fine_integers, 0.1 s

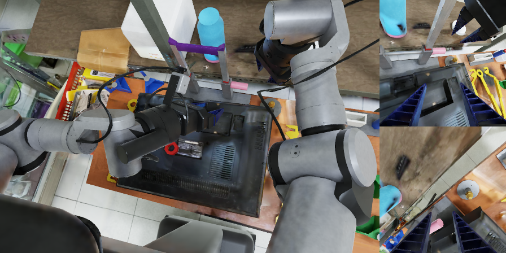R 520 -192 148, 13 12 -98, -70 -69 -18, 39. L 386 -64 206, 58 -47 -66, -28 -88 38, 61. Camera 179 -173 854, 22 23 -95, 18 -96 -20
52007,-19207,14757,-27456,11518,-1093,3900,38572,-6369,20618,24969,-1811,9204,6117

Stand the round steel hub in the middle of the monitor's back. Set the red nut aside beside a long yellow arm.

51655,-20376,13328,-28700,9961,-1394,4008,36607,-4560,20646,26074,-1551,7867,6180
